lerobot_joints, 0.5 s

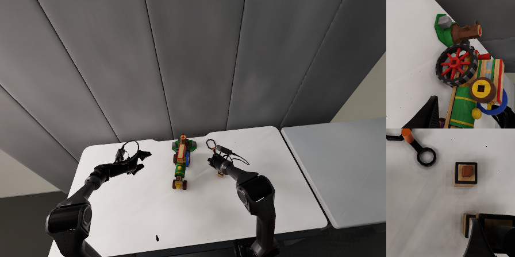R joints 20 112 -69 -35 42 79, 415 -233 97, 38 -28 -88, -58 -82 1, 31. L joints 3 99 -62 -80 42 34, 435 169 202, 55 -65 -53, 17 -54 83, 90. Camera -75 -47 1007, 65 -4 -76, -9 -100 -3
{"right_j1.pos": 19.8, "right_j2.pos": 112.0, "right_j3.pos": -68.6, "right_j4.pos": -34.9, "right_j5.pos": 42.0, "right_j6.pos": 79.5, "right_grip.pos": 31, "left_j1.pos": 3.2, "left_j2.pos": 98.8, "left_j3.pos": -62.0, "left_j4.pos": -79.9, "left_j5.pos": 42.1, "left_j6.pos": 33.9, "left_grip.pos": 91}

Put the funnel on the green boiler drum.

{"right_j1.pos": 20.6, "right_j2.pos": 110.6, "right_j3.pos": -66.7, "right_j4.pos": -38.1, "right_j5.pos": 41.5, "right_j6.pos": 83.8, "right_grip.pos": 0, "left_j1.pos": 3.2, "left_j2.pos": 98.8, "left_j3.pos": -62.0, "left_j4.pos": -79.9, "left_j5.pos": 42.1, "left_j6.pos": 33.9, "left_grip.pos": 91}
